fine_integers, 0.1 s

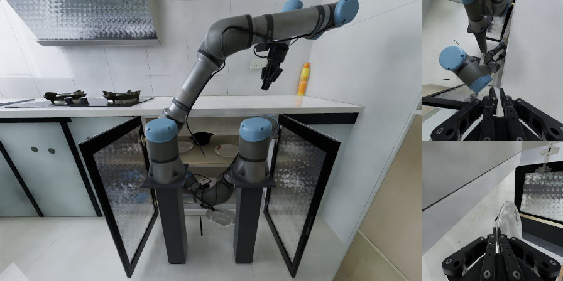R 218 -15 -681, -56 -64 -53, -20 -52 83, 5. L 205 -268 103, 1 25 -97, 98 20 6, 20. Camera -559 -12 146, 93 0 -38, 0 -100 -1
21752,-1520,-68095,21075,-5654,-5333,504,20513,-26809,10336,-18754,-23108,-2996,1951

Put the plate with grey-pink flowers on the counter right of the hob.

21747,-1505,-68132,21069,-5643,-5313,0,14062,-28515,6950,-19721,-22687,-3803,2017
